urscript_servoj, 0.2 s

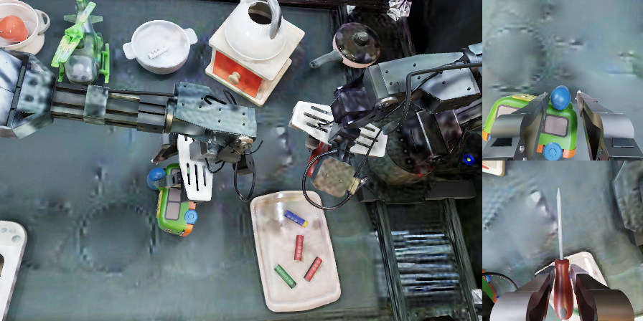R joints 6 -23 41 0 71 -61, -24 -250 142, 0 1 -100, -37 -93 -1, 16. L joints -3 51 -44 -4 114 -10, -45 27 82, -1 53 -85, 100 6 2, 32. Camera -253 3 713, 33 -18 -92, -7 -98 17
servoj([0.1054, -0.4054, 0.7150, 0.0009, 1.2332, -1.0690]) # right
rq_move(186) # right
servoj([-0.0538, 0.8855, -0.7604, -0.0675, 1.9919, -0.1734]) # left
rq_move(122) # left

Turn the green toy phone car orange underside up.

rq_move(255) # right
servoj([-0.0632, 0.8840, -0.7519, -0.0639, 1.9912, -0.1650]) # left
rq_move(129) # left
